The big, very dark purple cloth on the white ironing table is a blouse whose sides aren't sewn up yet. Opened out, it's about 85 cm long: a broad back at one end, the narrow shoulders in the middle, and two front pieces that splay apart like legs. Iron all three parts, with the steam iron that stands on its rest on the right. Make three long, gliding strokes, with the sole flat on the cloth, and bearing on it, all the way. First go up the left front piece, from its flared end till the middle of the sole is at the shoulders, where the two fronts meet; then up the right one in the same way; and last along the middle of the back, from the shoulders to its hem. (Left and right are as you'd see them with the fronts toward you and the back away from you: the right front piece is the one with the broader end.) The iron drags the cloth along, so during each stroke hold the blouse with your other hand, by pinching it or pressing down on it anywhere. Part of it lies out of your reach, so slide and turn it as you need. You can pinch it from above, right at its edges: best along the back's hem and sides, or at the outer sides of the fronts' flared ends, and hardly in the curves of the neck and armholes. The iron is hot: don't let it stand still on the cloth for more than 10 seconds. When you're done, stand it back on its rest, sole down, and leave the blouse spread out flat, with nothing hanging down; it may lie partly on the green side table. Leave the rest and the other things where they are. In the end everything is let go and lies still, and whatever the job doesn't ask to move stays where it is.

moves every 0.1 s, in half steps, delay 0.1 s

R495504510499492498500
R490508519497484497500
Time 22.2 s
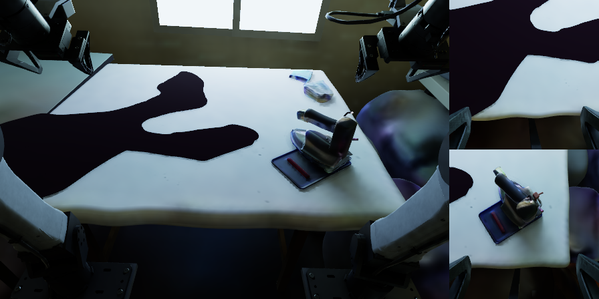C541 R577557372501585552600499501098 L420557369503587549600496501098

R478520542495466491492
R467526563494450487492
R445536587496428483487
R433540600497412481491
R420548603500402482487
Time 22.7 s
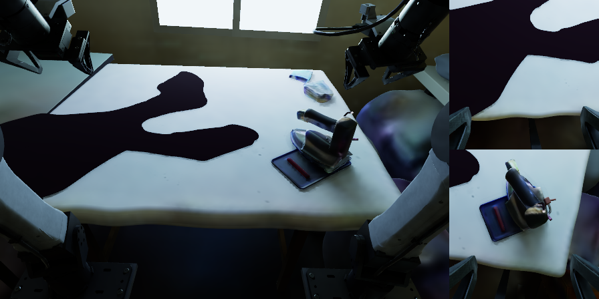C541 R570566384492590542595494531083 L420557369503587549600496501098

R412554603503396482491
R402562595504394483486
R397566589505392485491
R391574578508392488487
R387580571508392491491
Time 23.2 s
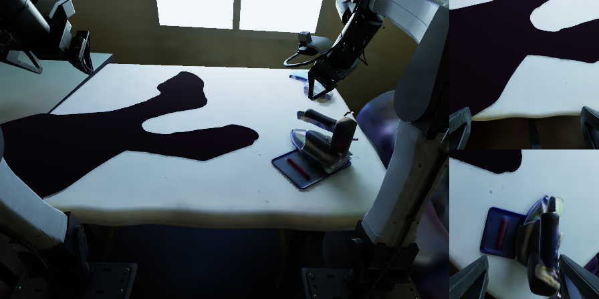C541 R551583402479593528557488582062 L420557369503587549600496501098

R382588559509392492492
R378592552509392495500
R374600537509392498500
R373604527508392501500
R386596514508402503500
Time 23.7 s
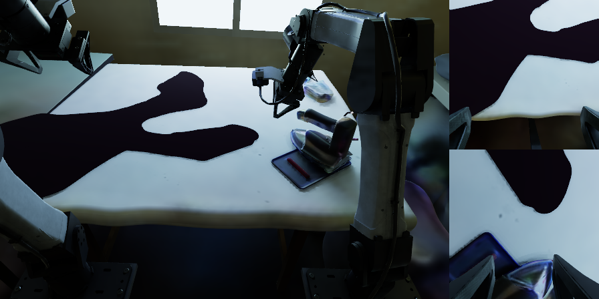C541 R527605411470595511494486599055 L420557369503587549600496501098

R397586507507412505500
R425560502505432506500
R443540499505450506500
R466518495502468506500
R479506494500480506500
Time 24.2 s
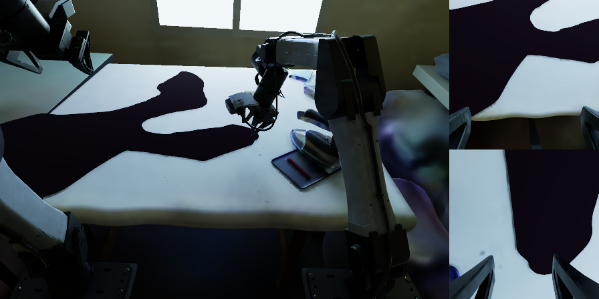C541 R513618412467594503456482588055 L420557369503587549600496501098

R486502493497488505500
R488504492495492504500
R489506491495494504500
R489506491495496504500
R492506491494496502500
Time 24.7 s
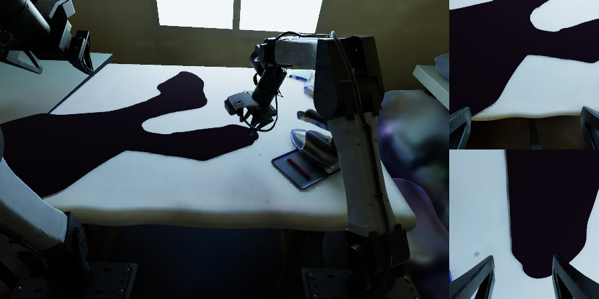C541 R512618412466594502453481586055 L420557369503587549600496501098

R493504492
R496502493
R499500493
R500498494
hold
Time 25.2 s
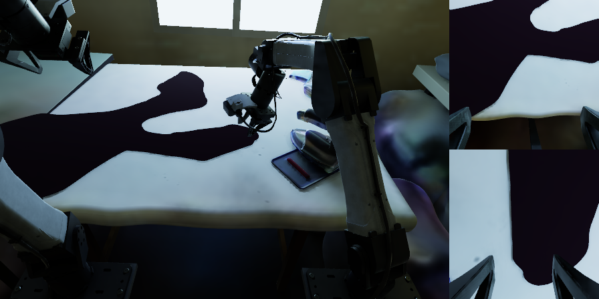C541 R511619411465594500452482586055 L420557369503587549600496501098

hold
hold
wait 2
R494510500496500498500
R489522496492500497500
R477548491482500492500
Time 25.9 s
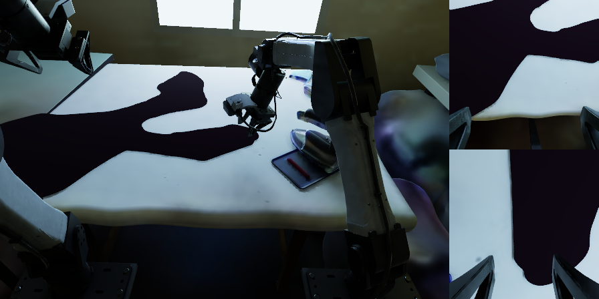C541 R510619412465594499452482586055 L420557369503587549600496501098

R472572482473500487500
R479576481471502485500
R492572478471504485500
R507558481478506487500
R514548488487506490500
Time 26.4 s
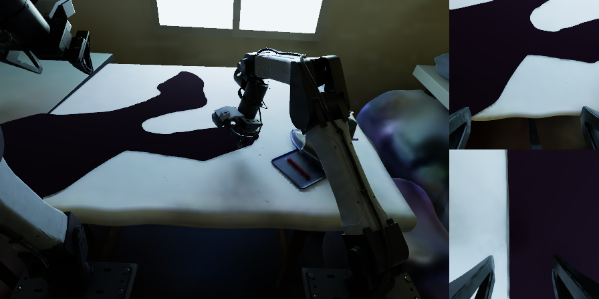C541 R504632410470594486449497586055 L420557369503587549600496501098

R515540490492504491500
R513536494495504494500
R513534494495504494500
R512530495496504493500
R513526497498504494500
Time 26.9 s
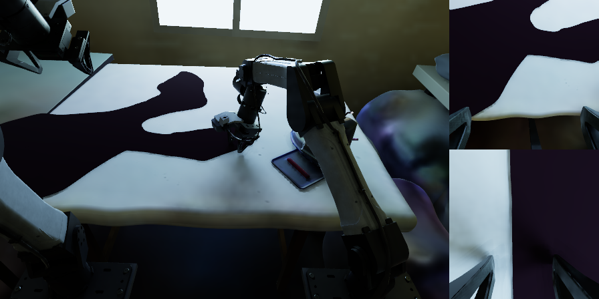C541 R504635409470594484450499586055 L420557369503587549600496501098

R513524497498504494500
R512522495498504494460
R512522495498504494460
R518522484492504491465
R516522488492502491484
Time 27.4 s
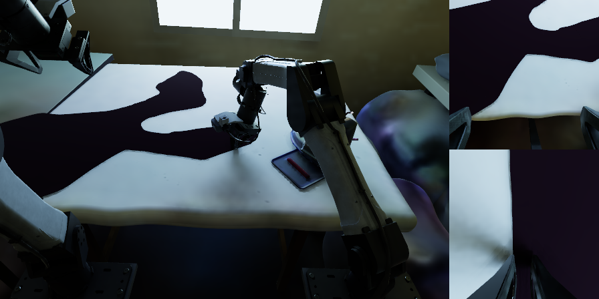C541 R504635410470594485450498587009 L420557369503587549600496501098

R513520494495502494492
R513518494496502493492
R513518494495502494492
R512518492495502494492
R512516492495502494492
R509516492495500494492
R509516492495500494492
R509516492495500494492
R510516494495500494492
R512516492495500494492
R510516494495500494492
R508504493495502494492
R506494495495502494492
R501478492495504494492
R492464488496508495492
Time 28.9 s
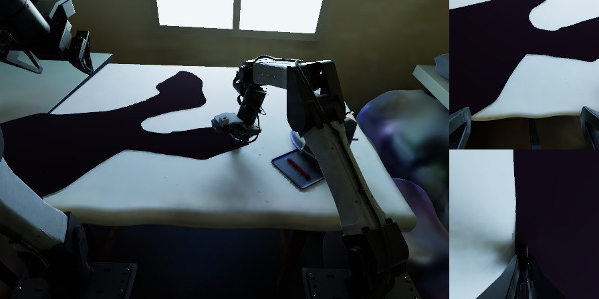C541 R504635410470594484451500587009 L420557369503587549600496501098

R480462477497514497492
R468460472500520497492
R457460466502524499492
R447462466506526500492
R441464474510528502492
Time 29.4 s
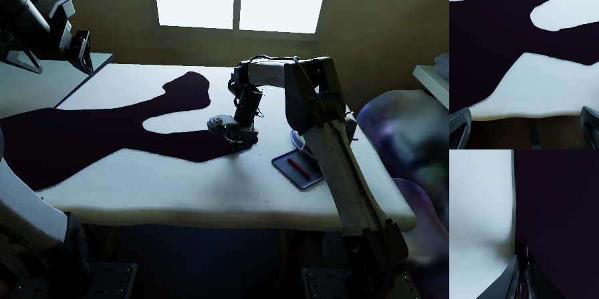C541 R501635402473594481461508592009 L420557369503587549600496501098

R439464478512530505492
R436464484515532505492
R434464485515534505492
R430464486515534505492
R430466486514534507492
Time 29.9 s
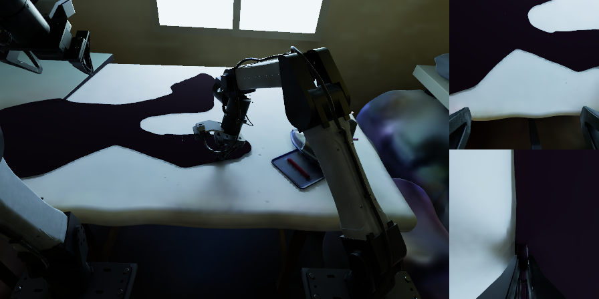C541 R491634393472595486478508597009 L420557369503587549600496501098

R430466484514536507492
R432466482514538507492
R433466481514538507492
R431466481512538505492
R431468481511538506492
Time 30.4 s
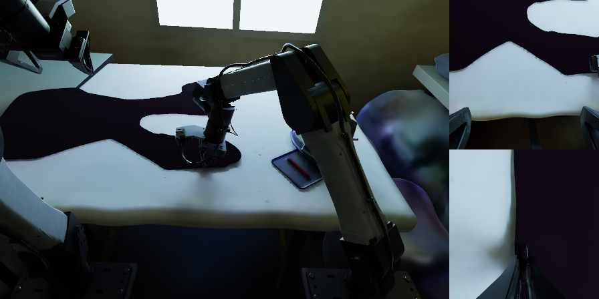C541 R482634386471596492495506600009 L420557369503587549600496501098

R429468479511538506492
R431468478509538508492
R431468478508538506492
R429468479508538506492
R426468479508538506492
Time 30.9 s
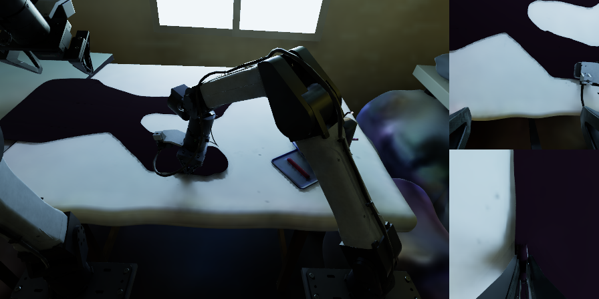C541 R470634380472596501515504599009 L420557369503587549600496501098

R422468483507538508492
R417472487507538508492
R414474495505540509492
R416474498505540509492
R419474501504540507492
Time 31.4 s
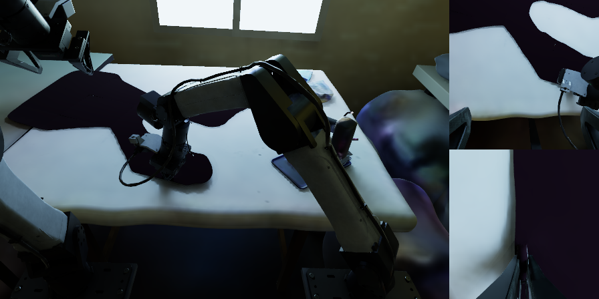C541 R456634374475596509537501593009 L420557369503587549600496501098

R422474501504538507492
R430474505504534507492
R440474504502530506492
R457478505502524506492
R468482506502518506492
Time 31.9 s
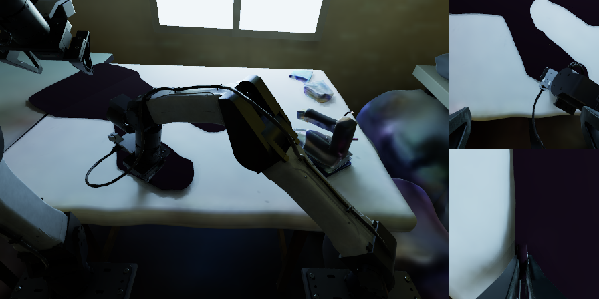C541 R445634373476596514552500585009 L420557369503587549600496501098

R483490504502512506492
R487498506502508506492
R488504508502504506492
R489508509502502506492
R491506508
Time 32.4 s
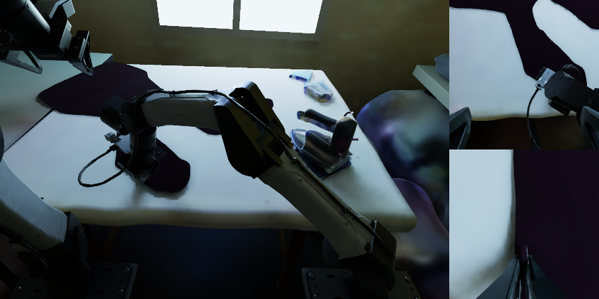C541 R443634373476596516557501582009 L420557369503587549600496501098

R492504507
R494504505
R495502504
R495502504
R494502502
R494502502
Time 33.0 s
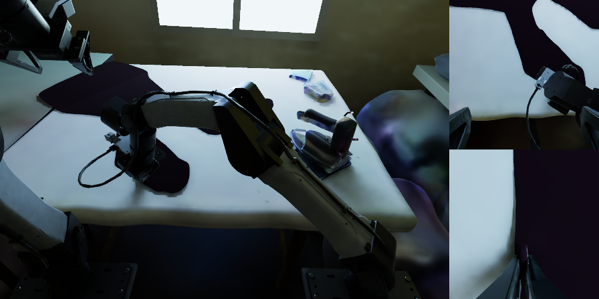C541 R442635373476596516557501582009 L420557369503587549600496501098

R494502502
R494500502
R496502501
hold
hold
hold
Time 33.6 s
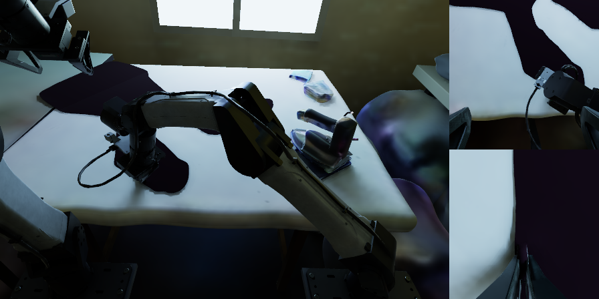C541 R442635373475595517557501582009 L420557369503587549600496501098

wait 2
R500494500500500500527
R500490500500500500527
R500486500500500500538 L500500500500500500490
R501482502502500499519 L500500500500500500490
R513466500504504502511 L500500500500500500482
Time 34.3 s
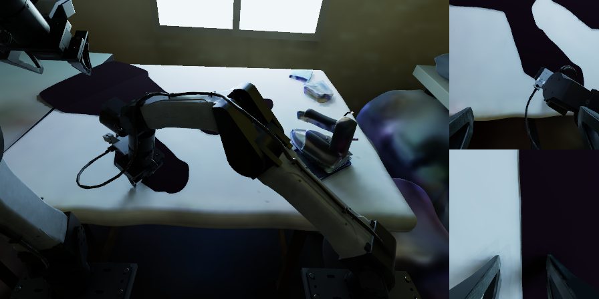C541 R441635373475595516557501582048 L420557369503587549600496501091

R521452497508506503500 L500500500500500500487
R546426492515514508500 L500500500500500500481
R565398489522520513500 L500500500500500500487
R586374489530526522500 L500500500500500500484
R585348503541528536500 L500500500500500500490
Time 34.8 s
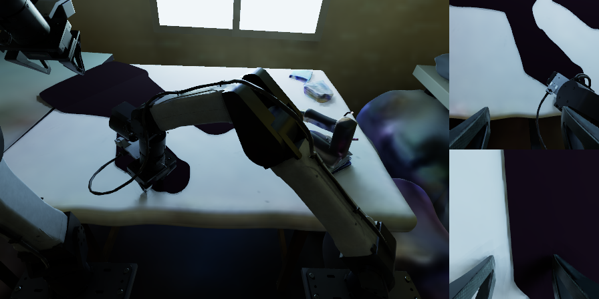C541 R456634367482596520562496578054 L420557369503587549600496501060

R588334519549528545506 L503508503497496500494
R591334532550526549506 L507516508495492497500
R601348537548524546506 L515536514489482494500
R617364541544524542500 L522550523485476492500
R626372539541524536505 L532570528481464493500
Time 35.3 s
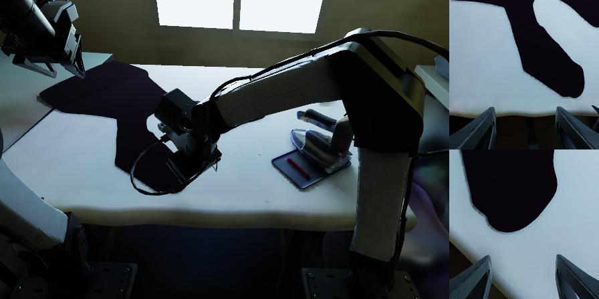C541 R483616365473587541574491567062 L422561370503590544600495505054

R628376532542520533500 L535582531479452494500
R630378528542518533500 L542590527480444499500
R636382523542516530500 L541590526483438502500
R639386520541514526505 L541588520489436509500
R638390516539512524505 L539586514493434514500
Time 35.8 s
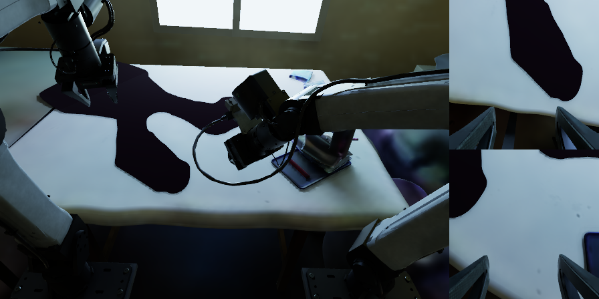C541 R512602368471576559584491553066 L433578374496595530596496527054

R638400510537510521505 L539584506499434517500
R640412500533506519500 L538582501504434520500
R635430497530502516500 L536578496512436524500
R625442495529496515500 L535574491518438527500
R612462498528490511500 L532570485525442526500
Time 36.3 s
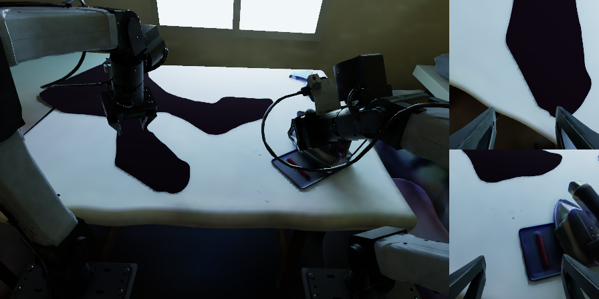C541 R548588372477561576594495533071 L445596374478595522584507555054

R599474502528484508500 L527566482531444526500
R589482505529480506500 L523560478538448525500
R586482513534478505500 L520554477543452526500
R574476518535478501500 L513542481542460522500
R566466522540478497500 L507532483541464520500
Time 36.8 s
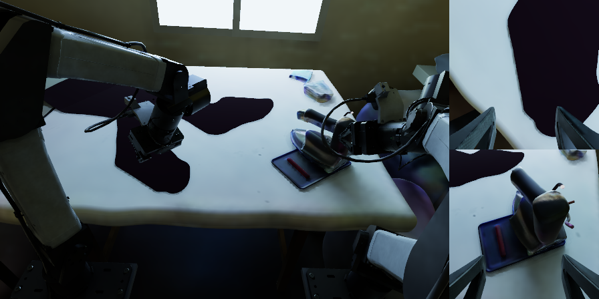C541 R577593372479556580597504523071 L455611368459587528566507574054

R542458522538478491500 L498518491534472515500
R527446519538480486500 L495510494530478514500
R509442516534482484500 L487500498520486511500
R502440514529486485500 L485496497512490511500
R498442513527490485500 L485496497505494512500
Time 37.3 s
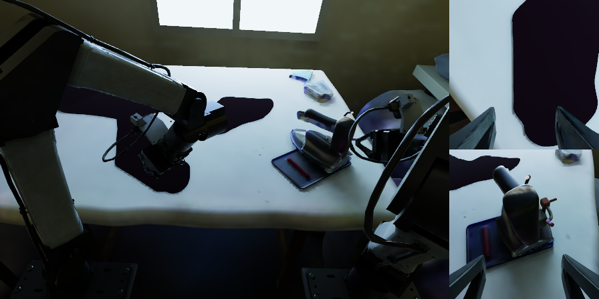C541 R586596374473549583596507528071 L458616367452579537555495583054

R499444511522492486500 L483496496502498511500
R499448511522494486500 L485496495500498513500
R498448510521494487500 L483496493500500513500
R499452508518494487500 L485498492499500511500
R500464506513496491500 L488498492498500510500
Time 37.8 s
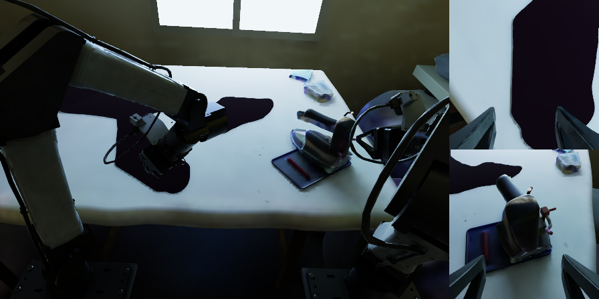C541 R586591375472545585595501530071 L457615367450577538554494584054

R501480504506498495500 L489498494497500505500
L493500495
L497500497
hold
hold
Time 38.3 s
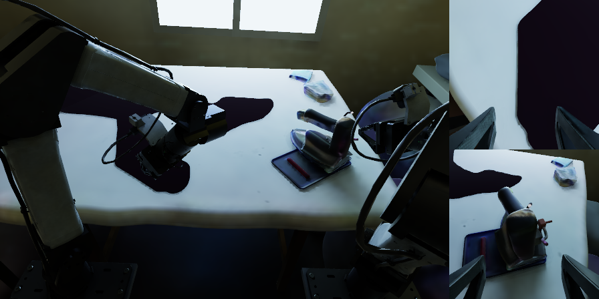C541 R586588375472542586595497532071 L456615366447576537554497584054

hold
R500504497
R500504497
R500504497
R500504497
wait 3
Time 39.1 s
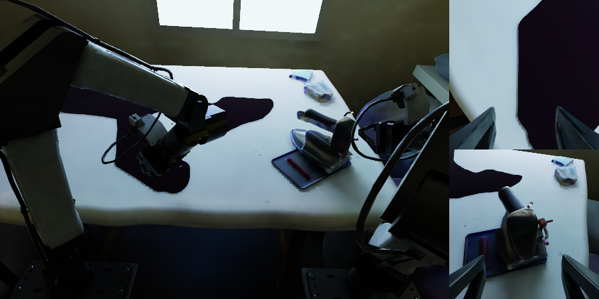C541 R585589375472543586595498532071 L456615366447576537554497584054

hold
R498510510 L502512499
R494518518 L503524497
R490534535 L505548496
R485552550 L509568498
R486558557 L511574501
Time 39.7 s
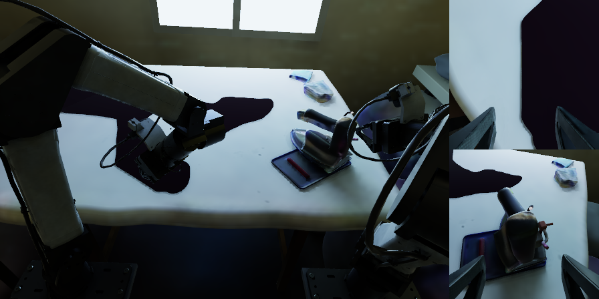C541 R584592379471543585594497533071 L454620364446576536555499584054

R493550562501506502500 L517570504
R498536562504508499500 L519560510506498495500
R498532562507508499500 L519554510506498495500
R495530555506508500500 L515546508506498495500
R494530548504508499500 L512538505505498493500
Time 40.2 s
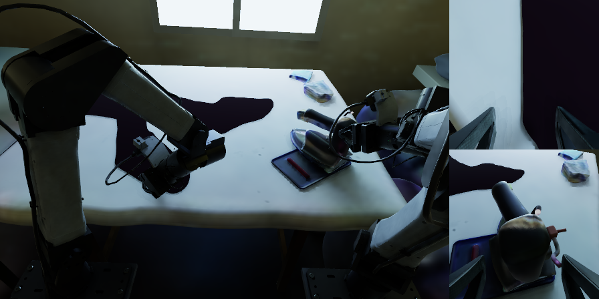C541 R581600390471544585594498533071 L455632364445576536555500584054

R495524534504506499500 L512524505505498493500
R497520521504506499500 L512516505505498496500
R499514511503506500500 L511512504
R498514504 L507510502
R497514503 L507508502503498497460
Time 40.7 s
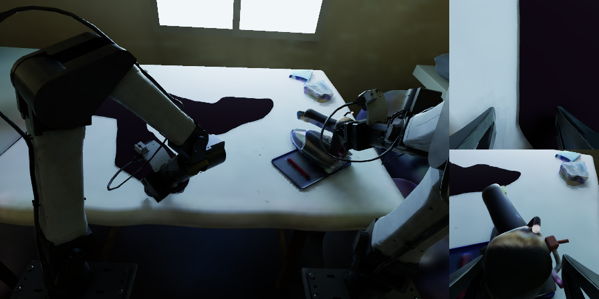C541 R580602394473543586595496531071 L455634365446576537555498584054

R496516498 L507508502503498497460
R496518498 L506508500502498499465
R495518497 L504506502502500499485
R496514498 L504506499499502498488
R497506500 L506510498495502497491
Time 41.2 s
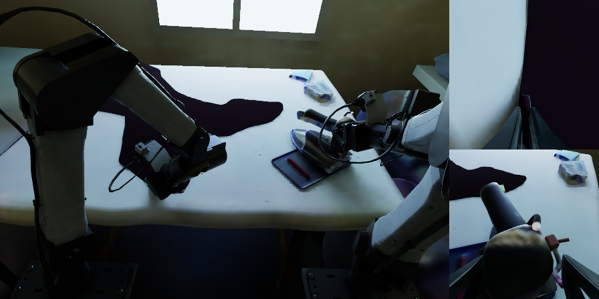C541 R580604394474543586595497531071 L455633365445574539554496584009

L506510498496500495491
L506510498496500495491
L506508498496500495491
L506506498
L504506499
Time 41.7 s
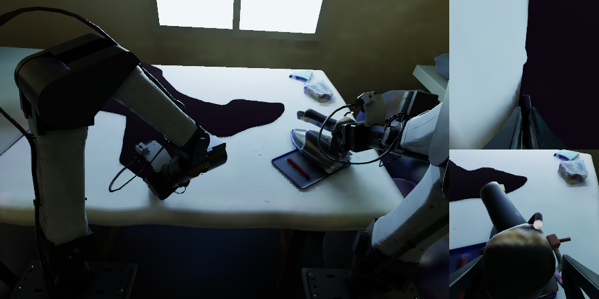C541 R580603394474543587595497530071 L455634365445574539554496584009

L504506499
L504506499
L504506499
L504506499
L504506499
L504500499497500497540
L502494499499500498540
L496480501500502500533
L494470508501506502507
L488464513500512500500
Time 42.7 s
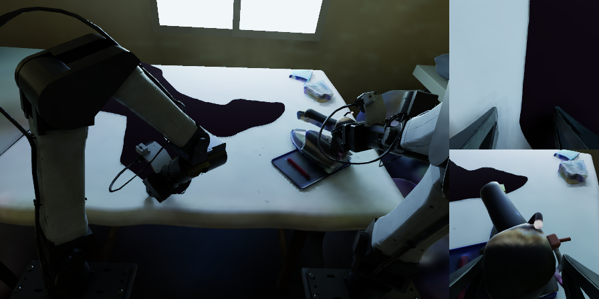C541 R580603394474543587595497530071 L456634365447576537555498583053

L483458517502518499500
L482468518503516500500
L482480518504514502500
L486502515504508505500
L486516512505504503500
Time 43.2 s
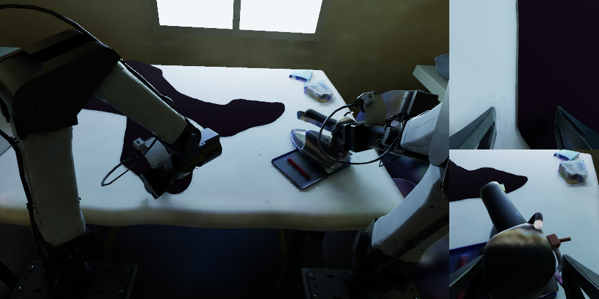C541 R580603394474543587595497530071 L455633366453578540563498578053

L489516512507502505500
L488518510507500505500
L487514506
L487512503
L487510498
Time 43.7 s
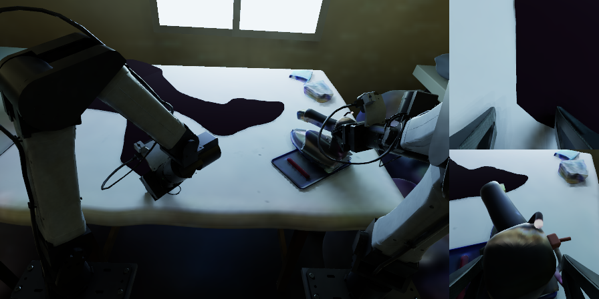C541 R580604394474543586595497530071 L455635368452576545564495577053

L487510498
L489510496497498503460
L489510496496498501460
L482512489493498504466
L485514486491498502485
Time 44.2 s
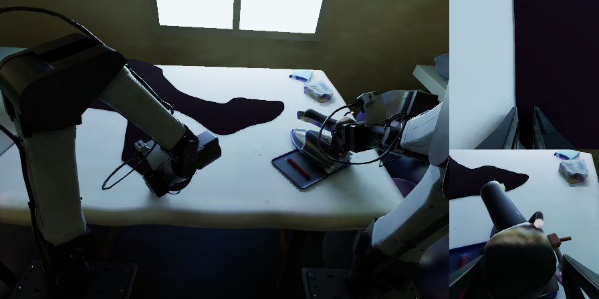C541 R580604394474543586595497530071 L455634369452574547564493577013

L487512488491498502490
L488514486491498502492
L488512486491498502492
L488512486491498502492
L488512486491498502492
L488512486491498502492
L488512486491498502492
L488512486491498502492
L488512486491498502492
L488512486491498502492
L488512486491498502492
L488512486491498502492
R495508507 L490502488491498502492
R490514513 L489492491491500502492
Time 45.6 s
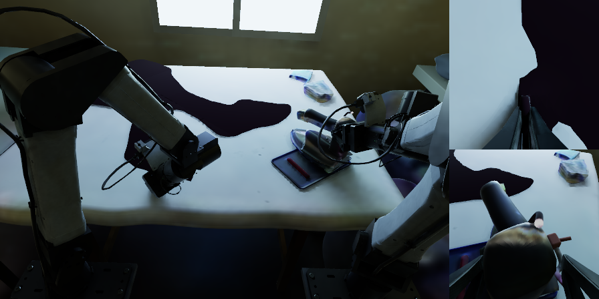C541 R580604394474543586595498530071 L455635369452574547564493577009

R493512514 L477480488491502502492
R501500510 L464466486491502502492
R508488509506504498488 L432466477491506502492
R509486508507504499488 L403470467493508504492
R508488506506502498460 L386476466497510505492
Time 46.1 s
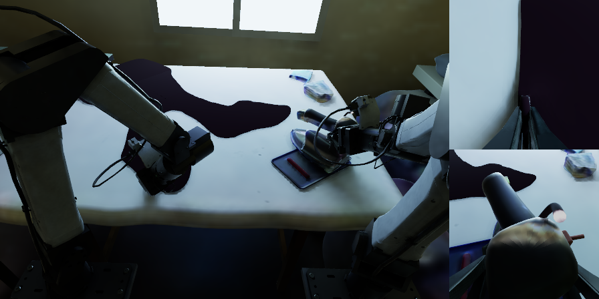C541 R578607395472545585595499531060 L448632365455578544566496575009

R507488508506502498460 L390478476501512504492
R501490504504500499460 L403480489504516505492
R501490504506500500460 L412482496507518505492
R501490504506500500460 L420482503507520505492
R501490504 L425482504505520506492
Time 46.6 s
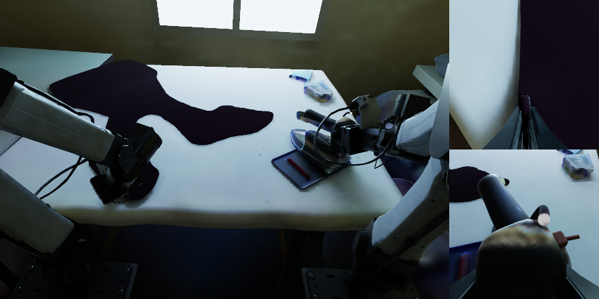C541 R578607395473545586595498531050 L427632359458579545569496572009

R503440521500500494490 L429482506505520506492
R501388538498502489490 L429484506505522506492
R499340554496502483490 L429484506505522506492
R497296566504500478490 L429484506504524507492
R500308555520496480490 L430484508504526507492
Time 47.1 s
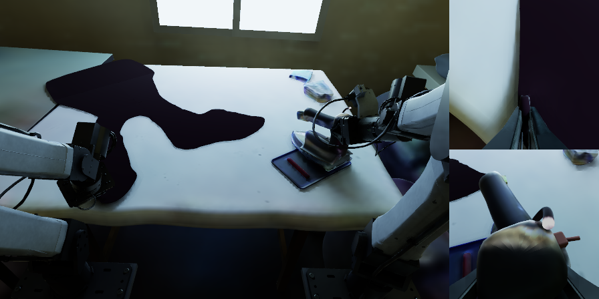C541 R578603398477562575596502527049 L412632357462579548574495567009

R503326553537494484490 L428486509505526509492
R503346553549490487490 L425486512507528508492
R504350557552490487490 L422486514507530508492
R504350557554490486490 L412484518507532508492
R504350557554490486490 L405480524507534508492
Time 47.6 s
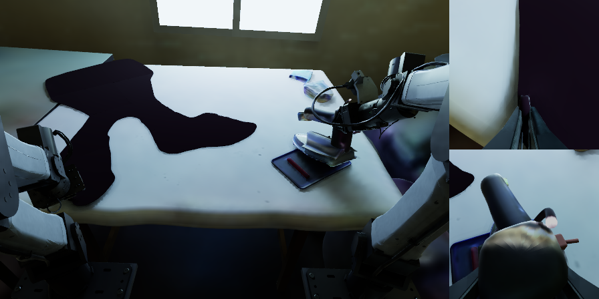C541 R578600397479568570596503526048 L396632356468579552580493559009

R503352558555490487490 L393476532505538509492
R504354560555492487490 L387478534506542510492
R504358560555492490490 L388480533504542510492
R504366557555494490490 L394480536505544512492
R503386553549494492490 L412478539504544510492
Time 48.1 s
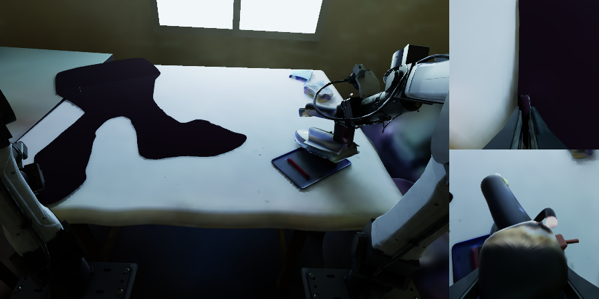C541 R578593399480565573596499528048 L373633360479579558590492543009

R501414547540494494490 L429480537505542509492
R501444541531494497490 L456478535504540507492
R504466536524498495490 L474480531505536506492
R510472533522500495490 L492480528504532505492
R513474534520502493490 L501480528504530505492
